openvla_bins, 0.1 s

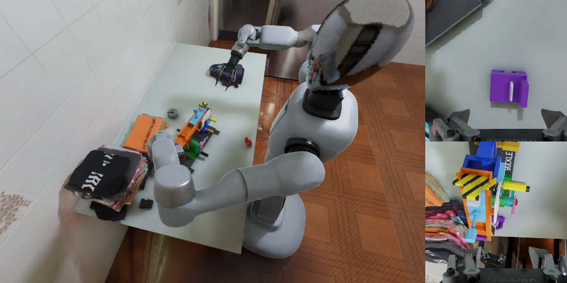R 46 -294 1062, -44 89 10, 88 45 -14, 58. L -246 192 1001, -17 60 78, 46 75 -48, 87. Camera 1041, 0 -57 -82

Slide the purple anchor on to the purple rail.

128 128 128 128 128 128 148 128 131 129 125 127 130 220
